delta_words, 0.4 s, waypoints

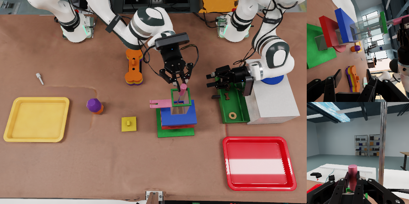R 91 629 294, 24 3 -97, -97 -1 -24, 22. L 244 813 413, -97 21 -11, -23 -94 23, 63. Camera 1039, -2 93 35, 100 2 0

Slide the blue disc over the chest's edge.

R right 6 down 6 away 1 tipnear 1 tipright 1 close 22 L right 0 close 1
